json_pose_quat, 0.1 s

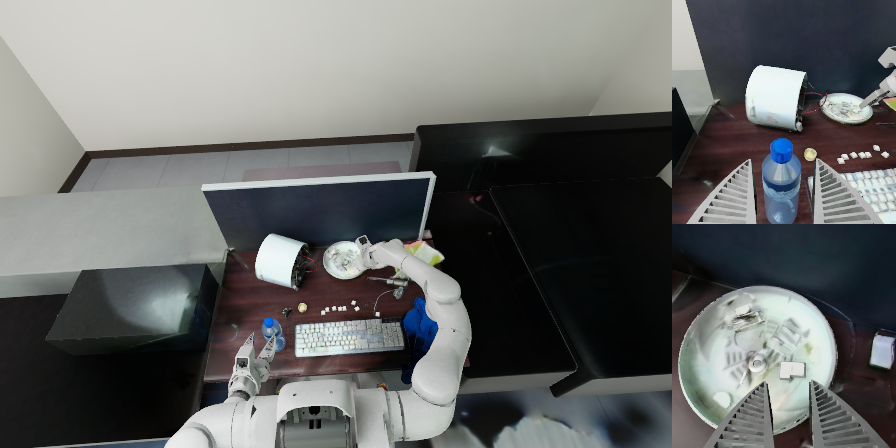R 710 -162 66, 48 17 -86, 36 -93 2, 41. L 311 203 256, 86 -8 -50, -9 -100 0, 60. Camera -127 -43 1339, 65 -2 -76, -5 -100 -3
{"right": {"position": [0.710, -0.162, 0.066], "rotation": [0.038, -0.948, -0.181, -0.258], "gripper": 0.041}, "left": {"position": [0.311, 0.203, 0.256], "rotation": [0.023, 0.866, -0.038, 0.499], "gripper": 0.060}}

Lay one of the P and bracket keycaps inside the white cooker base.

{"right": {"position": [0.660, -0.179, 0.074], "rotation": [0.032, -0.932, -0.296, -0.207], "gripper": 0.036}, "left": {"position": [0.312, 0.203, 0.257], "gripper": 0.062}}
